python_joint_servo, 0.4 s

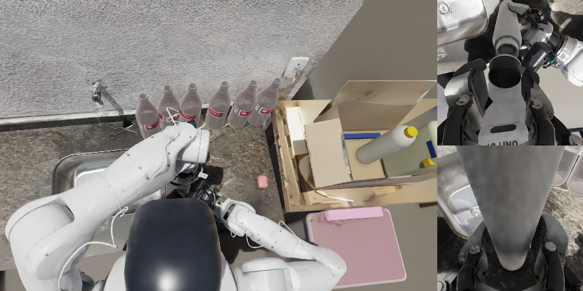R joints 95 27 -128 -135 -49 2 9, 330 -46 111, 58 78 -21, 80 -60 1, 50. L joints 108 94 -143 -83 -85 42 -71, 324 -46 315, 0 0 -100, -17 -99 0, 37. Camera 102 -21 1194, 32 -15 -94, -8 -99 13
right.servo_j([1.655, 0.478, -2.228, -2.350, -0.852, 0.043, 0.155])
right.gripper.move(0.050)
left.servo_j([1.892, 1.634, -2.494, -1.450, -1.481, 0.730, -1.241])
left.gripper.move(0.037)

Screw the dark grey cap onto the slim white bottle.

right.servo_j([1.650, 0.486, -2.240, -2.329, -0.864, 0.032, 0.138])
right.gripper.move(0.010)
left.gripper.move(0.000)
